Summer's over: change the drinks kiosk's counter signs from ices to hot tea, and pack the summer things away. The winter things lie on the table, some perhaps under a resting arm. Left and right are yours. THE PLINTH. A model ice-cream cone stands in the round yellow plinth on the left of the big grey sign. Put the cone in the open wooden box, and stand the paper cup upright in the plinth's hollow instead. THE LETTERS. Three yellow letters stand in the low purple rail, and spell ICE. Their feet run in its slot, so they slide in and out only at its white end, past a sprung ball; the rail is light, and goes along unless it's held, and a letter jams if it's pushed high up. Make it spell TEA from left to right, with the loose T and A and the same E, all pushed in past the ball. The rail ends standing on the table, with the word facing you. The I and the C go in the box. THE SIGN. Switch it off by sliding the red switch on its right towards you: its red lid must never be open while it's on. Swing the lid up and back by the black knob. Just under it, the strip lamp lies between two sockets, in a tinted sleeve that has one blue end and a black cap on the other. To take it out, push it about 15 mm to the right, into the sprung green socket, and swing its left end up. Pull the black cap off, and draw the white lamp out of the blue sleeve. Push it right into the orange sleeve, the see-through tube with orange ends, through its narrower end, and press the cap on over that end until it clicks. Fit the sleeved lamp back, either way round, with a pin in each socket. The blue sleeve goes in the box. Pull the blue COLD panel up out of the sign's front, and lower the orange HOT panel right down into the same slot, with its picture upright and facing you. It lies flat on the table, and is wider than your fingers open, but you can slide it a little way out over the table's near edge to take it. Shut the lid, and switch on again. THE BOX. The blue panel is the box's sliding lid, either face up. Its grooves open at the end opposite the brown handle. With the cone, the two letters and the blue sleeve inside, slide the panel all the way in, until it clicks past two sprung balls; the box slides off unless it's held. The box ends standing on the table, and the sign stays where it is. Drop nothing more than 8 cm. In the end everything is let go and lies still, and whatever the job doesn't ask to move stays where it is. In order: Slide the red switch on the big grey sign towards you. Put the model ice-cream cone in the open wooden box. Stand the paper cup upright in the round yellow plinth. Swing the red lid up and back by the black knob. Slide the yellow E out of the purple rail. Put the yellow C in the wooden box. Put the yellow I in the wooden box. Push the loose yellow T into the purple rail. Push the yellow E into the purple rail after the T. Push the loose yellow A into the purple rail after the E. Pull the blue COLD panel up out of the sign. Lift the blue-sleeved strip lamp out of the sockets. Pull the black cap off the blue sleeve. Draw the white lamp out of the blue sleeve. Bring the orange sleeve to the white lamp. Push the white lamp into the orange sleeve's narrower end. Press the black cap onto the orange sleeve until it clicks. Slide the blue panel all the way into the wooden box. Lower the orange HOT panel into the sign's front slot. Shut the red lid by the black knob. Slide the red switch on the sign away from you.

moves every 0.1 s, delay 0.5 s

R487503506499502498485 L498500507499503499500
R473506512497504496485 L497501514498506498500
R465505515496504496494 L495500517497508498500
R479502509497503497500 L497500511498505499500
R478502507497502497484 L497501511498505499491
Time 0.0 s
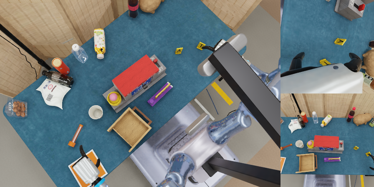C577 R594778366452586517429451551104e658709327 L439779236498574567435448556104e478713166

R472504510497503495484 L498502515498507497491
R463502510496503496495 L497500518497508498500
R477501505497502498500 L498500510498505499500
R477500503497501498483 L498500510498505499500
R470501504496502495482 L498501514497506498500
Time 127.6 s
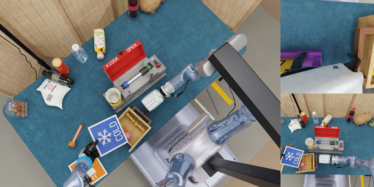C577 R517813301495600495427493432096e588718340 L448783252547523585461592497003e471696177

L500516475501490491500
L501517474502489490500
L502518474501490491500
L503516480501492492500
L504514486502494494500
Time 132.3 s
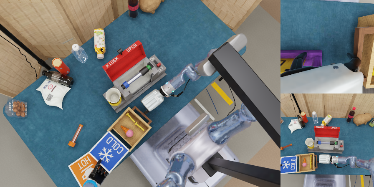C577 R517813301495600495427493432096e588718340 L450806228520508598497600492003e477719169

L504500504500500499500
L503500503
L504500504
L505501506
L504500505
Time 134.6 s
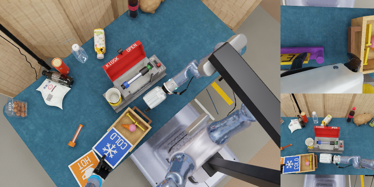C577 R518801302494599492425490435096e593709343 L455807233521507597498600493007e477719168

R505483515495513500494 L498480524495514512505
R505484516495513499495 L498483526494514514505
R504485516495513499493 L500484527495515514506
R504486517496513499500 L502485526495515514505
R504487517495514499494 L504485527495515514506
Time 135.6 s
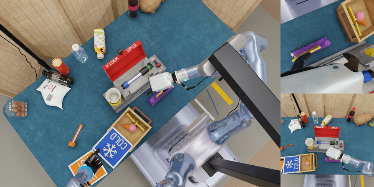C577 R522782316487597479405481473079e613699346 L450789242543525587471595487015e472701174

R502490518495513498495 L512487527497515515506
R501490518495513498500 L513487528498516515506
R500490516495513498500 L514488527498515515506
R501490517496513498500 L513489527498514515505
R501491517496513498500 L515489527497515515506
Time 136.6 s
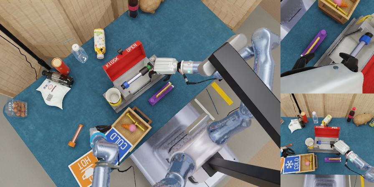C577 R523770332480593470403486521062e618688343 L463776271558560555426568505022e468686196

R500494515496513498500 L517496529498513515505
R501495515497513498500 L517496529498514515500
R501495514497513498500 L516496530499513515500
R501495513497513498500 L516497531499513515500
R502496513498513498500 L517499532499513516500
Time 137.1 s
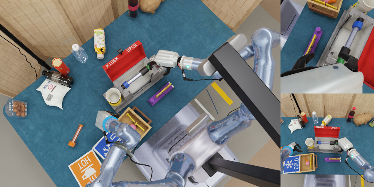C577 R523767340476592468410492543062e614681341 L471772286552576538415547523026e468686215

R502496512498513499500 L516500532499513516500
R502498507498507499500 L516502533498513516500
R501500502 L515503534498512516500
L515505534499512515500
L514505533499512515500
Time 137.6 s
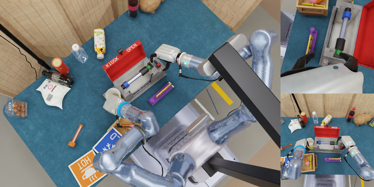C577 R523764347472591469422498563062e608675338 L480770301538589525413525543027e475688237

L508503521499507509500
L508504520499507508500
L507505523499507510500
L511506524499508509500
L508505519499506508500
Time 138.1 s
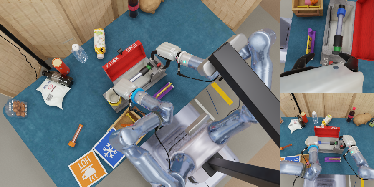C577 R524763349470590469427500569062e606673337 L488772317516598515421503561028e488693255

L505504516500505506500
L505504513500504505500
L503502511500503504500
L503502509500503503500
L502501508500503503500
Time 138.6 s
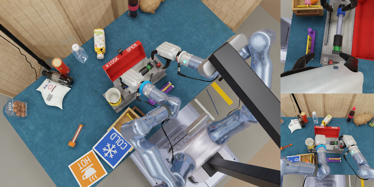C577 R524763349470590469428500569062e606673337 L492775328502599512429493570028e498698263

L502502507500503503500
L503502508500502503500
L502502507500502503500
L502500505
L500499502
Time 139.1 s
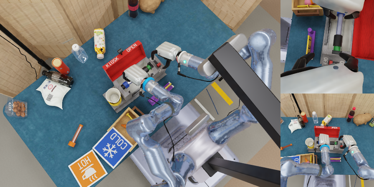C577 R524763349470590469428500569062e606673337 L493776333495599511435488575028e503701265

hold
hold
hold
hold
L498512503
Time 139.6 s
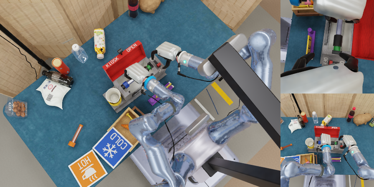C577 R524763349470590469428500569062e606673337 L494777336491599511437486577028e505703267

L497526504
L499532500
L500528499
L499517500
L499509499
L499503500500500500469
L500502499499500499469
L499500500500499499483
L499500500500499500483
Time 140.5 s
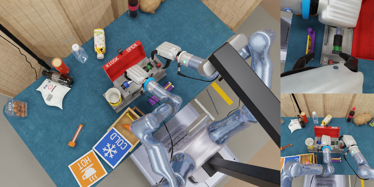C577 R524763349470590469428500569062e606673337 L494788337491599511438485577028e507710267

L499500500500499500483
L502500503
L505499505
L508500507
L509500508
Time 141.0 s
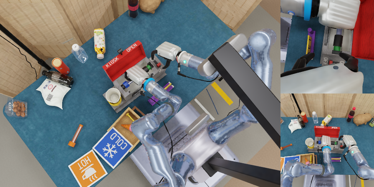C577 R524763349470590469428500569062e606673337 L494790337491599511438486577021e507712267

L507497506498501502490
L504494503496500505490
L503492502496500506490
L502492501496500506490
L502490501494500508490
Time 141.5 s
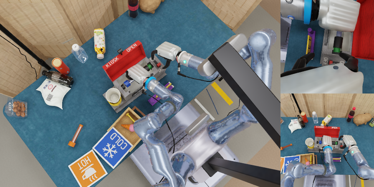C577 R524763349470590469428500569062e606673337 L496790338491599510437486577021e510713268

L502489501493500510490
L494490495496500505490
L485492487
L481481487
L485469491
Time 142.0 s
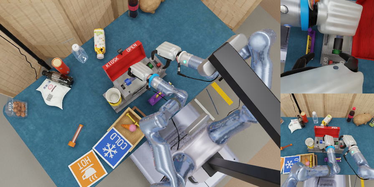C577 R524763349470590469428500569062e606673337 L496786339480598502439487578021e515712269

L492463487505498497490
L497464480507497493490
L500467471509497489490
L502470466512496486490
L499483478507497492490
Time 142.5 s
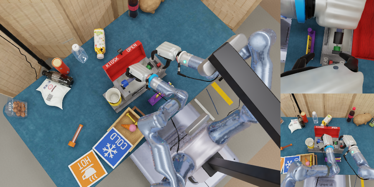C577 R524763349470590469428500569062e606673337 L492780335474597496441488579021e512707268

L497493493
hold
hold
R489496491
R477492482
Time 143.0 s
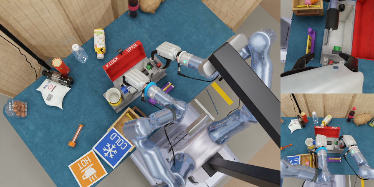C577 R524763349470590469428500569062e605673337 L493765323490599510435486575021e499694262

R479493482
R480493483
R477493481
R480493483
R485501486
R485506488
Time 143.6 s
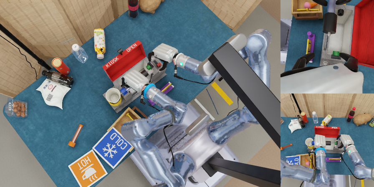C577 R519762345471591469428500569062e600672335 L493764322491599510435486574021e498693261

R483510483
R485511484
R491510490
R495506495
R498502499500501500460
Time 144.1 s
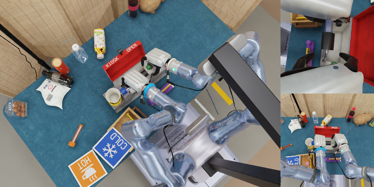C577 R510760338470590470428500569062e591672332 L492764322491599511434486574021e498693261

R499501499500500500460
R500500499500500500483
R500500499500500501486
R500501499500500500486
R500501499500500500486
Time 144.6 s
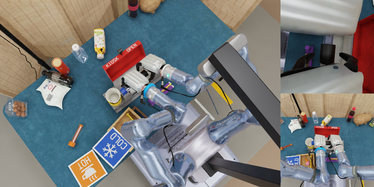C577 R505764333471591469428500569048e584676331 L492764322491599511434486574021e498693261

R505501503
R509501507
R513501511
R513501511
R517500514
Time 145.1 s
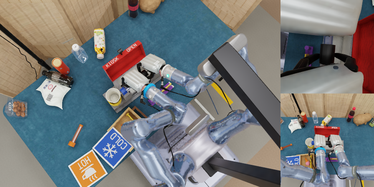C577 R505764333470591470428499569034e584676331 L492764322491599511434486574021e498693261

R519500516
R516500514
R512498510
R511496508
R510496509
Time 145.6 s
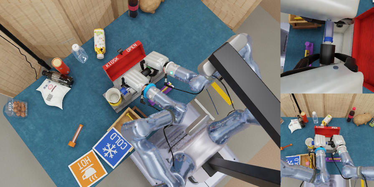C577 R510764337470590470428499569034e588676333 L493764322491599511435486574021e498693261

R508496507
R507497505
R506498504
R506498504
R506498504
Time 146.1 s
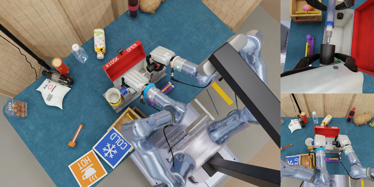C577 R517763344470590470428499569034e597674335 L493764322491599511434486574021e498693261

R506498504
R503499502
hold
hold
hold
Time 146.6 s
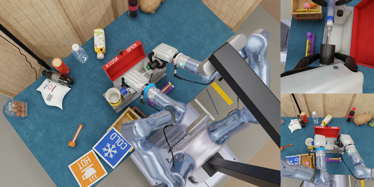C577 R520761346470590470428499569034e601672335 L492764322491599511434486574021e498693261

hold
R509512503
R518524506
R525532507
R517521504
R516521503
R519525502
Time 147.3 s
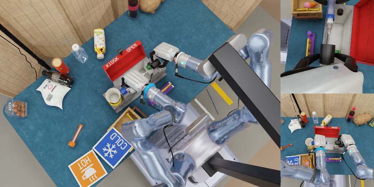C577 R521761347470590470428499569034e603672336 L492764322491599511434486574021e498693261

R525531503
R516521503
R516520502
R519524501
R525531501
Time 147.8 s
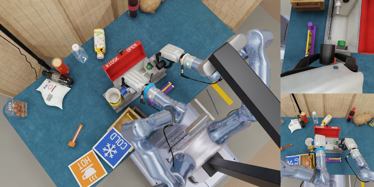C577 R530773350470590470428499569034e608682341 L492764322491599511434486574021e498693261

R517521501
R516520500
R518524499
R524531499
R517521499
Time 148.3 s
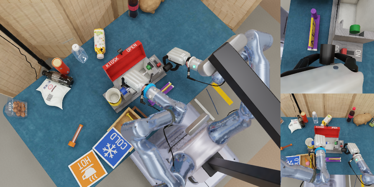C577 R540786351470590470428499569034e614693345 L492764322491599511434486574021e498693261

R515521498
R516525497
R522532496
R513519498
R505520499
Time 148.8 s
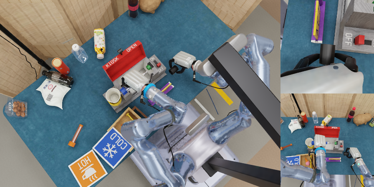C577 R550798351470590469428500569034e621705345 L492764322491599511434486574021e498693261

R500528499
R501527497
R500518496
R499508499500499500523
R500503499500499500523
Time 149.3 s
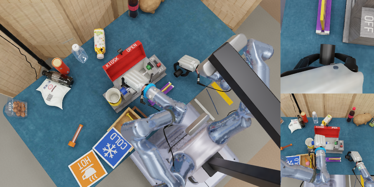C577 R557809351470591470428500570034e626715344 L492764322491599511434486574021e498693261

R500500499500500500514
R500500499500500500505
hold
hold
hold
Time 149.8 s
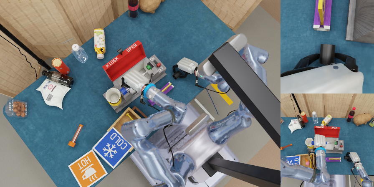C577 R557818351470591470428500569039e625722343 L492764322491599511434486574021e498693261

R502486502
R505471504
R505463508
R505463508
R488458506500500499496
R471453504499501498500
R457451499
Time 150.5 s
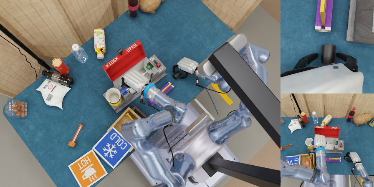C577 R558814350470590469427500569045e625719343 L492764322491599511434486574021e498693261

R457456495
R456459492499499500492
R454458490500499501493
R455457488
R456458487
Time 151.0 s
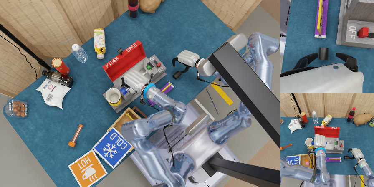C577 R552794353472591469428501570045e622698345 L492764322491599511434486574021e498693261

R457457487500499502500
R457456487
R474473492
R490489496
hold
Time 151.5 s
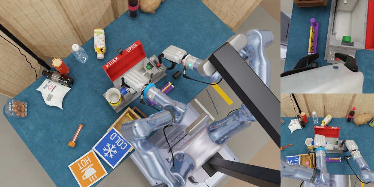C577 R531773349472591469428501569039e607681341 L492764322491599511434486574021e498693261

hold
hold
hold
R489501490
R477502480
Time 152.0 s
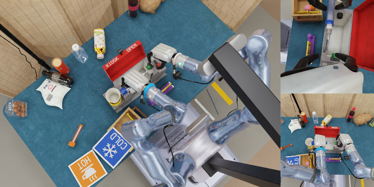C577 R518760345471590469427500569039e600670334 L492764322491599511434486574021e498693261

R482501483
R485503486
R483505487
R481508481
R484509485
R491508491
R496506495
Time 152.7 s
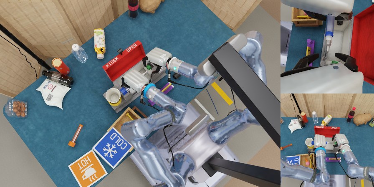C577 R512760340471590469427500569039e593671332 L492764322491599511434486574021e498693261

R499503498500500500463
R499501499501500500463
R499500500501500501490
R499500500500500500490
R500500500500500500490
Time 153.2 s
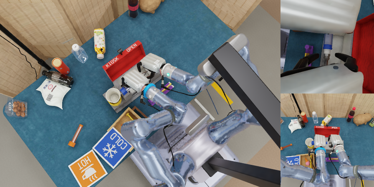C577 R505764334471591469427500569039e584675330 L492764322491599511434486574021e498693261

R505500504 L499500499
R509500508 L497500497
R515500514 L492500493
R518500516 L488500490
R519500518 L486500489
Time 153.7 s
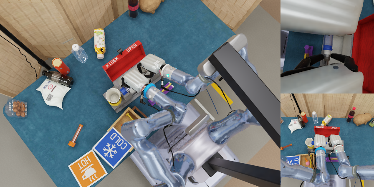C577 R505765334471591469427500569015e584676331 L492764322491599511434486574021e497693261

R519500517 L486499489
R519500517 L486499488
R519500517 L486499488
R512500511 L491499493
R511500509 L492500495
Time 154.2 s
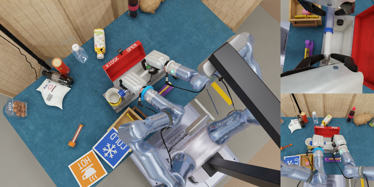C577 R511765339471591470427500569015e590675333 L489764319491599510435486574021e495692259

R511500508 L493500494
R512500511 L492500493
R507500506 L495500496
R504499503 L496498497
R503497502 L496496496
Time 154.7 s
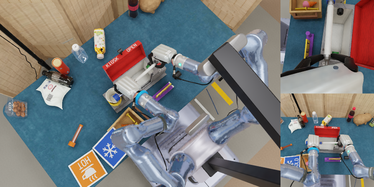C577 R519764346471591470427499569015e599674336 L484764314491599511434486574021e489691255

R503497503 L496495496
R503497503 L496495496
R503497502 L497495496
R503496502 L496496496
R502498501 L498497498
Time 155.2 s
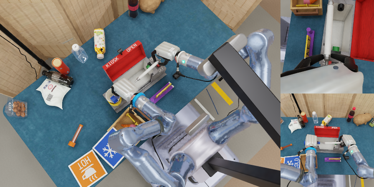C577 R523764350471591470427500569015e604673336 L481763312491599511434486574021e487690253

hold
hold
hold
hold
hold
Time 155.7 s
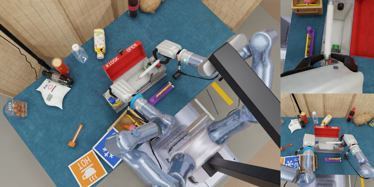C577 R524763351471591470427500569015e606672336 L478761310491599511434486574021e484688250

hold
L489508496503508501490
L478516491506516501490
L475519485505518502490
L481516485504519502490
L490512483502520502490
L494510480501520502490
L503508477500520502490
L506508473499520503490
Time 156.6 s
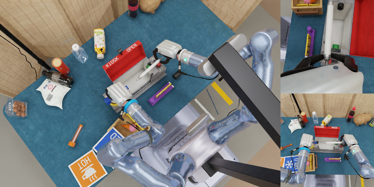C577 R524763351471591470427500569015e606671336 L473765308492598517446481582021e477689241

L512508470498520503490
L514509467497519503490
L509507479498512502490
L508509479498511503490
L512510474498515502490
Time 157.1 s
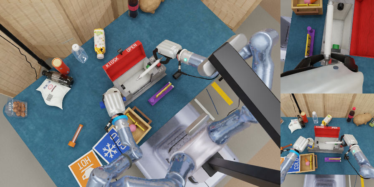C577 R524763351471591470427500569015e606671336 L471770298497597523478477595021e467689217

L511511475497513502490
L508513476498513503490
L511516474498515501490
L508515477498513502490
L507517479498513501490
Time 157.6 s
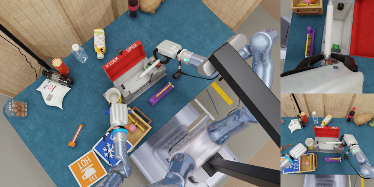C577 R524763351471591470427500569015e606671336 L477773286501598521505479598021e467687203

L507522477498516500490
L505519480498513501490
L504521485499512500490
L502527485499514498490
L501523488499511499490
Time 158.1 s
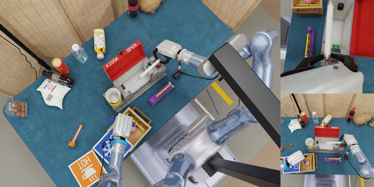C577 R524763351471591470427500569015e606671336 L482780274503599516528483594021e467688198

L504523494500506500490
L506530497
L504524496
L504519498
L502521499
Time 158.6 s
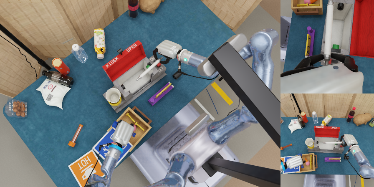C577 R524763351471591470427500569015e606671336 L483792265507599512549486586021e465696200

L502515499500500499514
L502504500500500499514
L501500500500500500513
hold
hold
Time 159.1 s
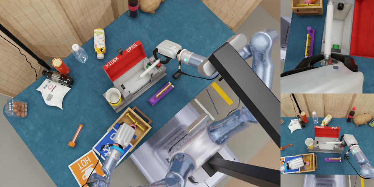C577 R524763351471591470427500569015e606671336 L484803263507599512552486584021e463706201

hold
L498485502
L497469504
L495461506
L496462506
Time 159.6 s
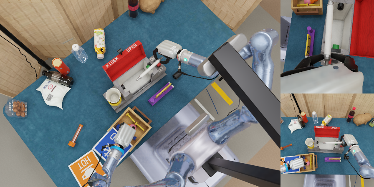C577 R524763351471591470427500569015e606671336 L485806263507599512552486584023e463708201

L489475507500493501500
L482488509500485501500
L476497508500480501505
L475500507501479501505
L473504504500479500500
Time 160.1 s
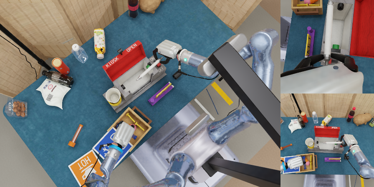C577 R524763351471591470427500569015e606671336 L483794264508599512551486585023e464699201

L473507504500480499500
L472510503501480499500
L473511502501480498500
L471513501500479498505
L471514502500479499505
